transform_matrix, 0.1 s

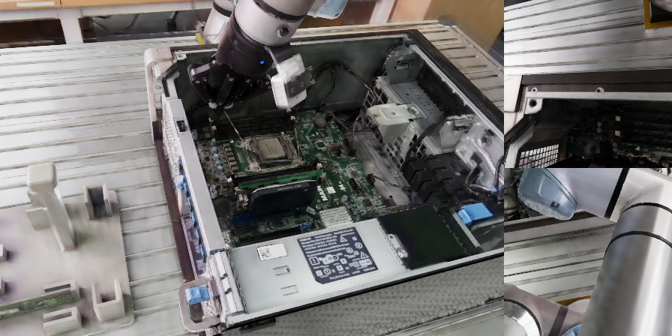R 292 -128 99, -23 -24 -94, -5 97 -24, 0. Camera 764 -267 510, -62 28 -73, 30 95 11
matrix: -0.972 -0.050 -0.228 0.292 0.006 0.970 -0.241 -0.128 0.233 -0.236 -0.943 0.099; gripper: 0.000

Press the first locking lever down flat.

matrix: -0.974 -0.038 -0.223 0.291 0.010 0.977 -0.212 -0.116 0.226 -0.209 -0.952 0.102
